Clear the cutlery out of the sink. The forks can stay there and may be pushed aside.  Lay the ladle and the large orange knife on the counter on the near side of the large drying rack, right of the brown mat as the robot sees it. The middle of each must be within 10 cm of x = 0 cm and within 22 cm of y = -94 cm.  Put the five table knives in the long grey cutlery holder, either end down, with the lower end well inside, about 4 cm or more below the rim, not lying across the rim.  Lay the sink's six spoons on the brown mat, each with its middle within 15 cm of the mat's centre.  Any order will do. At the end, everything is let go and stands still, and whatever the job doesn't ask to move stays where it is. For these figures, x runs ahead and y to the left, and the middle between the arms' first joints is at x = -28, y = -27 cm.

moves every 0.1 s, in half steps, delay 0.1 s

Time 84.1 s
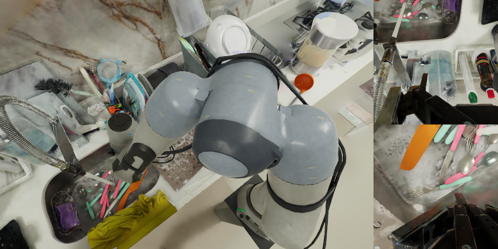C563 R427704308472596498405472485000e523564287 L387609236471588538418497443088e487569124

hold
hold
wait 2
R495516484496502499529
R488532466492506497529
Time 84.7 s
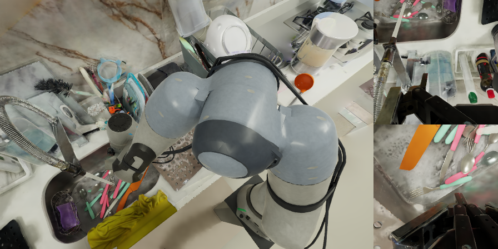C563 R427705308472596498405472485001e522564286 L387609236471588538418497443088e487569124

R474568431482512494527
R459602402475518494514
R438624379460526490500
R421634369448534489500
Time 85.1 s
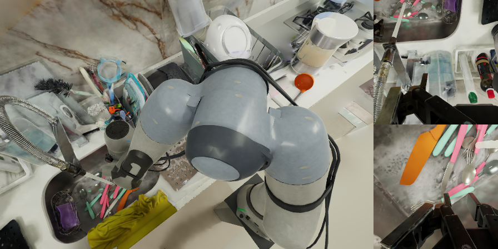C563 R426711299475597493404474492029e518568286 L387609236471588538418497443088e487569124

R416624382448534483500
R415610399450532477500
R427586428461524478500
R438564446473518480500
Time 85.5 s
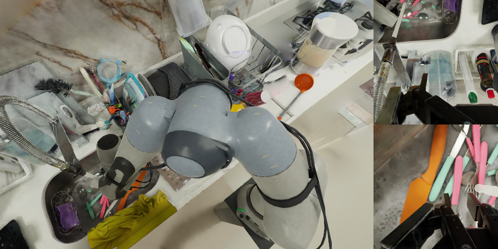C563 R417728282482595476402484512029e508583289 L387609236471588538418497443088e487569124

R456540462481512488500
R472524474488508493500
R485512484490504497500
R494508488492504497500
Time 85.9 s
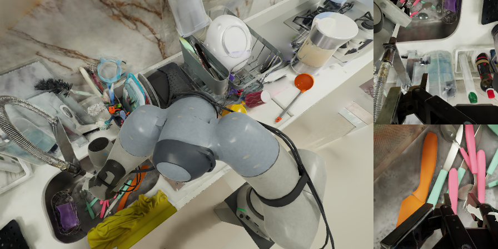C563 R411733277486595471402491517029e503591289 L387609236471588538418497443088e487569124

R497506490491504498500
R498506489491504498500
R497508490493502500500
R496506492
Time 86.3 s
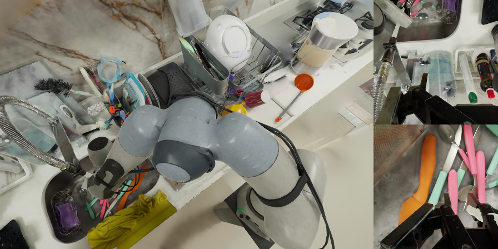C563 R411734277487594469402493520029e502592289 L387609236471588538418497443088e487569124

R496506495
R496504495
hold
hold
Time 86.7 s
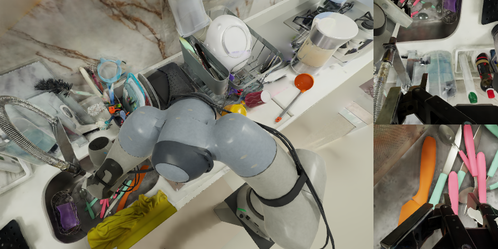C563 R411735276487594468402493520029e502593289 L387609236471588538418497443088e487569124

R500496497
R501496498
hold
hold
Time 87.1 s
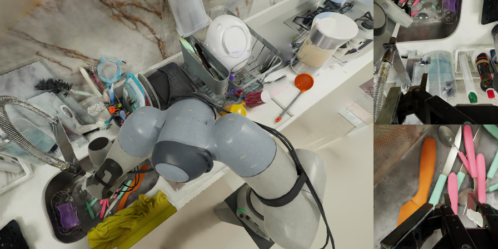C563 R410735276487594467402493519029e502594289 L387609236471588538418497443088e487569124

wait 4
R498514496500498500500
R496532489500496500500
R493552482
R488568479
R483568480
R480564483
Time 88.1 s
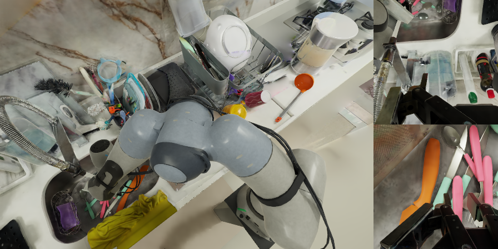C563 R411740274488593466402494518029e500597289 L387609236471588538418497443088e487569124

R478552489
R480544493
R482538497
R484536498506498502500
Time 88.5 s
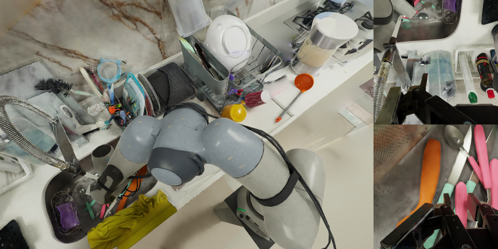C563 R410746271488593465402494518029e498603288 L387609236471588538418497443088e487569124

R487528500506498502500
R488522503506498502500
R491518506506498502500
R492514507507498500500
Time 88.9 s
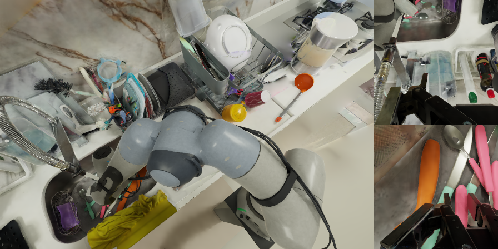C563 R409748270488593465402494517029e497605288 L387609236471588538418497443088e487569124

R492514507507498500500
R492514507507498500500
R495512504
R496510502
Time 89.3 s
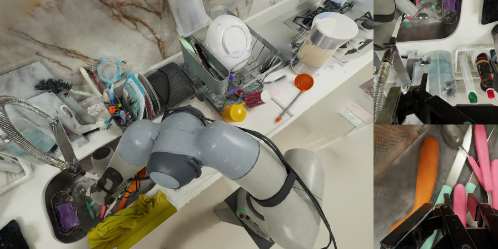C563 R408749270488593466402493517029e497606287 L387609236471588538418497443088e487569124

R498506503
R499502504
R501500506
R502498504
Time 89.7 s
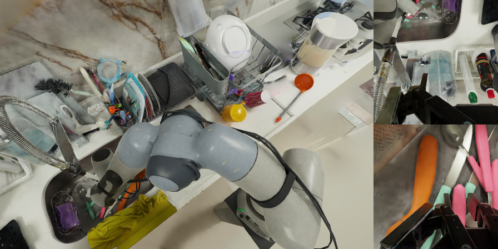C563 R408750270488594467402493516029e496607286 L387609236471588538418497443088e487569124

hold
hold
hold
hold
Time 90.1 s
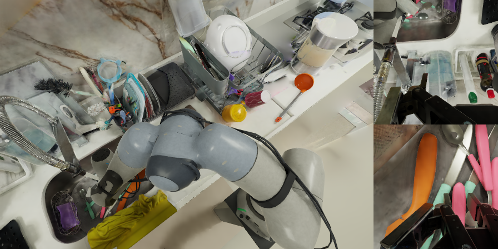C563 R408750271488594468402493516029e496607286 L387609236471588538418497443088e487569124

hold
hold
hold
R501498498497500500471
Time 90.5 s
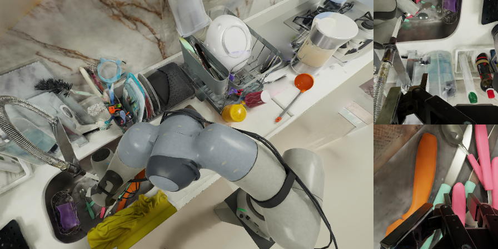C563 R408750271488594468402493516029e496607286 L387609236471588538418497443088e487569124

R501498498497500500471
R501498498497500500473
R502498497497500500483
R502498497500500500483
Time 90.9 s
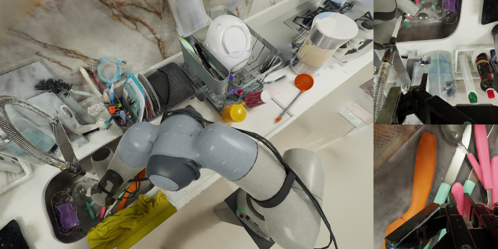C563 R408750271488594468402493517017e496607286 L387609236471588538418497443088e487569124

R502500497500500500483
R502500497
R502500497
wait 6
R503478500498500503490
R504458501498500506490
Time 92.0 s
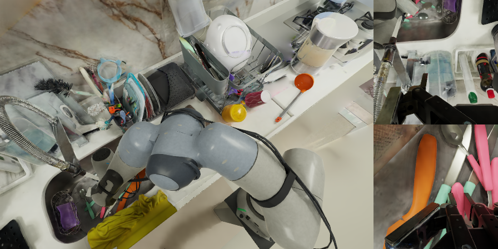C563 R408750271487594467402493517017e497606287 L387609236471588538418497443088e487569124

R515418504499498514490
R527382508502496521490
R553344522512496521490
R576320535521496518490
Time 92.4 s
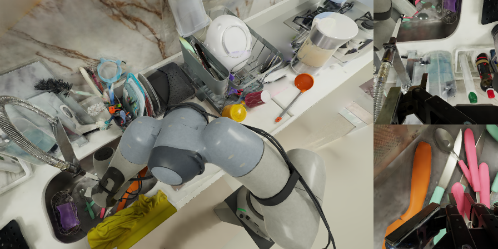C563 R407742270479593468403484518017e500599288 L387609236471588538418497443088e487569124

R597310547533498510490
R608308553539500504490
R609312564538508499490
R606316572537518498490
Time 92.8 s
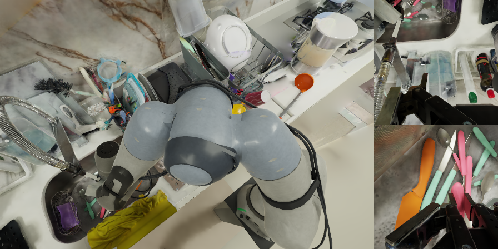C563 R416718277473595481404475513017e511576284 L387609236471588538418497443088e487569124

R597320580530526497490
R595328586522532497490
R592336594514540495490
R589340599508546496490
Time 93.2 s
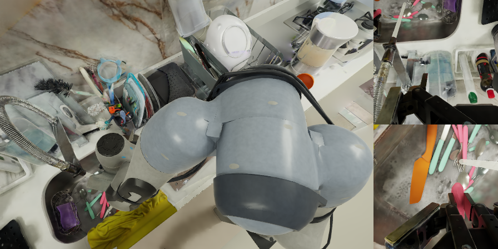C563 R429694290473596500406474520017e528556271 L387609236471588538418497443088e487569124

R585344603504550498490
R582346604503554500490
R581348603502556504490
R579350604501558506490
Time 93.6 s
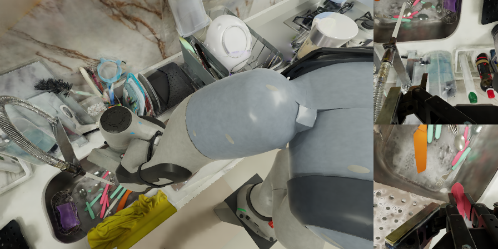C563 R441673307476596510413474542017e547546268 L387609236471588538418497443088e487569124

R580352610501562508490
R582354614502564511490
R579362611502562514490
R575372606501560516490
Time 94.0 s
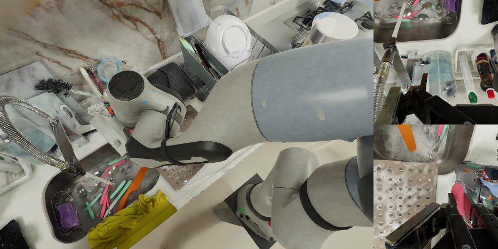C563 R453653324476595519432470567017e564542265 L387609236471588538418497443088e487569124

R571380603501560518490
R569384601501560518490
R568386603500560523490
R568384606501562526490
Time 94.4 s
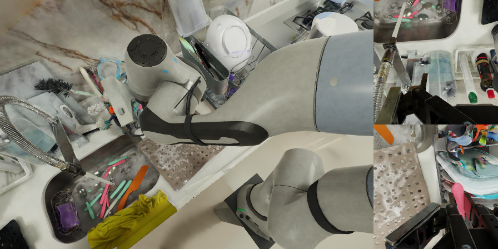C563 R463638339475593528458464583017e575542262 L387609236471588538418497443088e487569124

R569384609499562532490
R570384610499564534490
R571388613497564540490
R569390614497564548490
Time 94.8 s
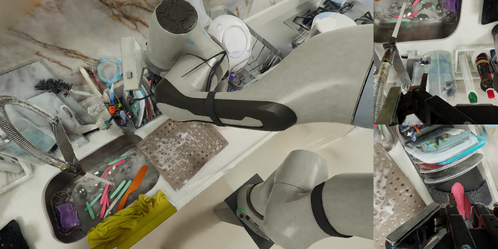C563 R474625355471589536493460591017e581542258 L387609236471588538418497443088e487569124

R569396614495564554490
R571400613493564560490
R573406612491562563490
R576410612489560564490
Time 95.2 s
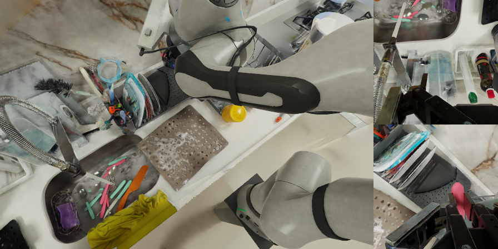C563 R486612373464581546532464588017e585543255 L387609236471588538418497443088e487569124

R577416610489556564490
R577420607489554564490e498500503
R570428597490548557490e492498507
R563436589491540548490
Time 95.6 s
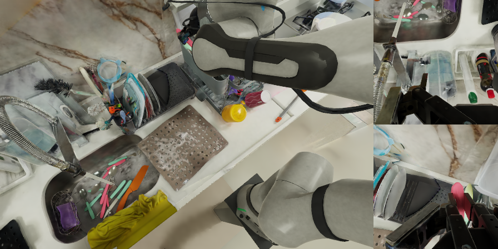C563 R498603389455570555565484574017e586543256 L387609236471588538418497443088e487569124

R545448576494528538490
R533456570496522532490
R513464552499512522490
R497472538500504513490e480496520
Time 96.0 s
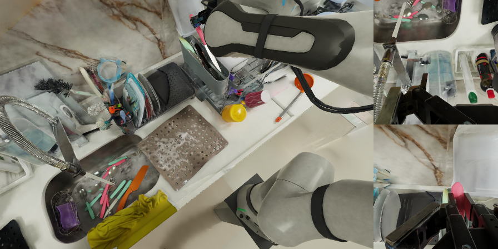C563 R508598397452564560578500562017e587543256 L387609236471588538418497443088e487569124

R486476529502500507490e478496516
R484476525
R488476526
R491478526
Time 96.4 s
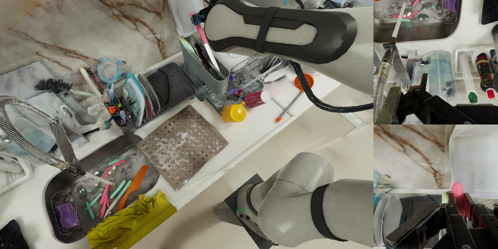C563 R508598398450562561579503561017e587543256 L387609236471588538418497443088e487569124

R495480524
R497488518
R498496509
hold
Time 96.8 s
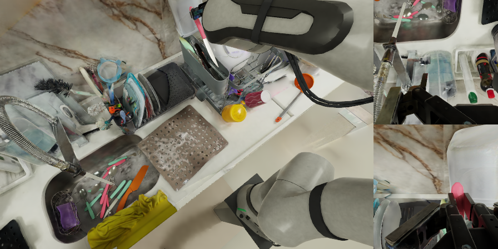C563 R507595401450561562579503561017e585543258 L387609236471588538418497443088e487569124

hold
R502500494
R502498494
R502498494
R500498493
R500498493
R500498493
R502498494
R502496494
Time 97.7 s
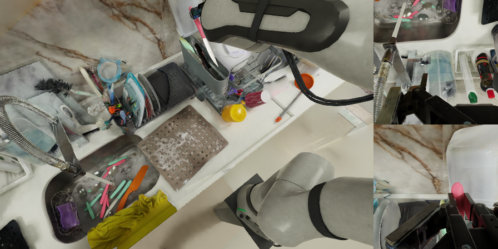C563 R507596402450561562579503561017e584543259 L387609236471588538418497443088e487569124

R506520489
R509542484
R515574476
R519596472
R517604468
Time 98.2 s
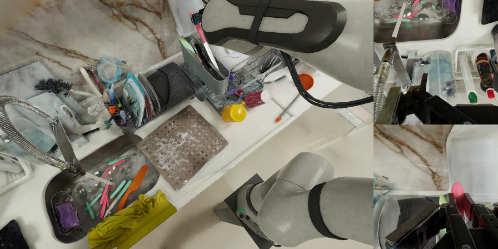C563 R508601401450562561579503561017e584543259 L387609236471588538418497443088e487569124

R514604465
R510588467
R509572472
R506554475
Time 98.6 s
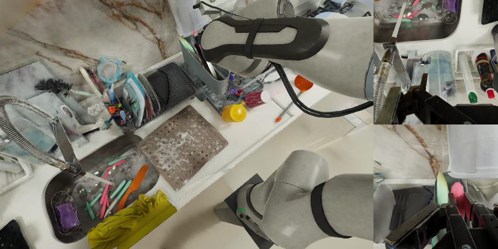C563 R511617398451563561579503561017e587543263 L387609236471588538418497443088e487569124

R505542476
R502524481
R499510484
R498500486
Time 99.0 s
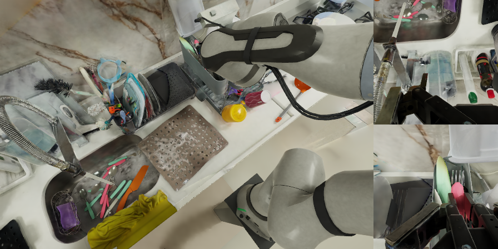C563 R512624396451563561579503561017e589544266 L387609236471588538418497443088e487569124

R498494489
R497494490
R497496490
R498498493
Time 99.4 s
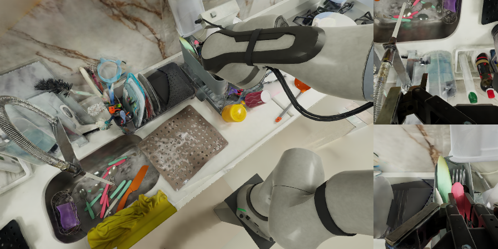C563 R512623395451562561579503561017e591544266 L387609236471588538418497443088e487569124

R499500494
hold
hold
hold
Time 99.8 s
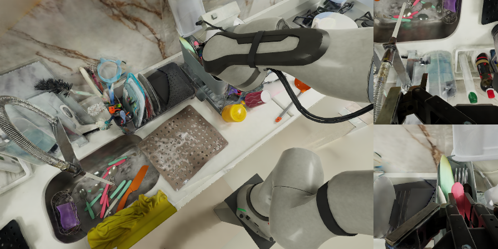C563 R512623394449561561579504561017e593545266 L387609236471588538418497443088e487569124

hold
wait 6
R500500503500502500514
R500500503500502500508
R500500503500500500508
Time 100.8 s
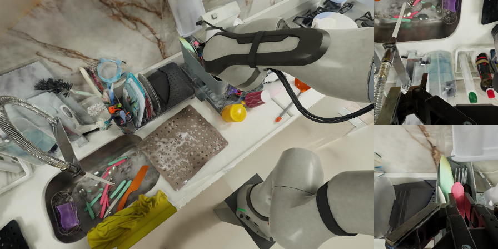C563 R512623394450561561579504561021e593545266 L387609236471588538418497443088e487569124

hold
hold
hold
hold
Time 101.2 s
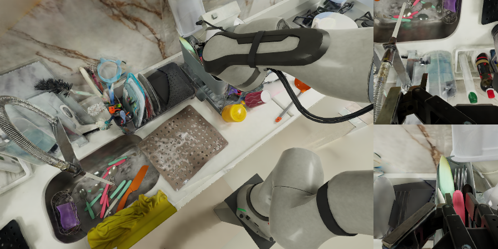C563 R512623394450561562579503561025e593545266 L387609236471588538418497443088e487569124

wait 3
R501490496
R506478489
R514458478
R522442467
